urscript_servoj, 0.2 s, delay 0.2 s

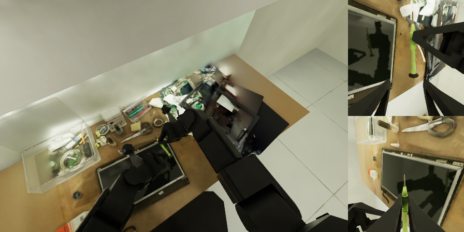R joints -13 -2 26 -72 -48 12 81, 435 75 126, -23 69 -69, 43 -56 -71, 9. L joints -20 -14 -26 116 68 42 -25, 355 73 141, 54 -46 -71, 41 -59 70, 49. Torso joints 0. Base. Camera 217 26 694, 50 0 -86, 0 -100 0
servoj([-0.2259, -0.0403, 0.4514, -1.2556, -0.8446, 0.2166, 1.4149]) # right
rq_move(233) # right
servoj([-0.3494, -0.2410, -0.4621, 2.0236, 1.1931, 0.7388, -0.4342]) # left
rq_move(130) # left
set_torso([0.000])
set_base([0.000, 0.000, 0.0000])

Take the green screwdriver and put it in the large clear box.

servoj([-0.2369, 0.0140, 0.5361, -1.2556, -0.9121, 0.1794, 1.3740]) # right
rq_move(255) # right
servoj([-0.3136, -0.2116, -0.4620, 1.9494, 1.1881, 0.7131, -0.4315]) # left
rq_move(132) # left
set_base([0.000, 0.000, 0.0002])
